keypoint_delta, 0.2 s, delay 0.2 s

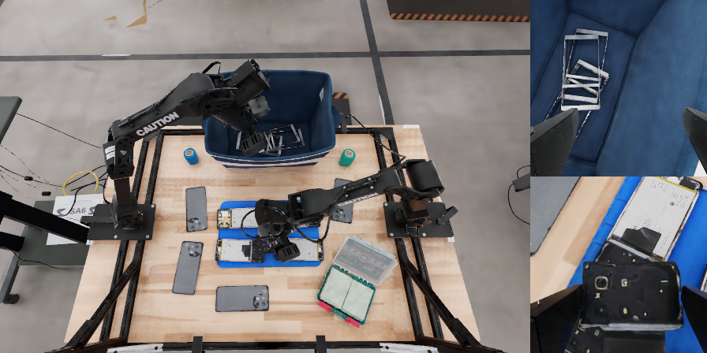R 0 849 172, -47 85 -24, -42 2 91, 66. L -25 643 436, 45 87 19, 33 4 -94, 69. Camera 928, -1 91 42, 100 1 0

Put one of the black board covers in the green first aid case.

R587495453531499489502499457 L474496393488505494505502489
